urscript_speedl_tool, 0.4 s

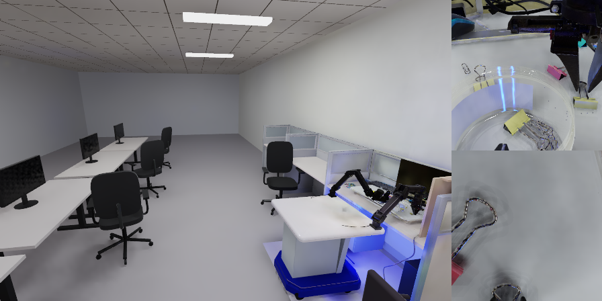R 1751 1049 1778, -3 100 -5, -26 -5 -96, 12. L 1621 987 1873, 97 22 -9, -8 -4 -100, 0. Camera 1122, 0 24 97, 100 0 0

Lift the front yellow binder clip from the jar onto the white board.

speedl(in_tool([-0.001, -0.001, 0.002, -0.02, -0.01, -0.01]), a=5) # right
rq_move(175) # right
speedl(in_tool([0.000, 0.000, 0.000, 0.00, 0.01, 0.00]), a=5) # left
rq_move(255) # left
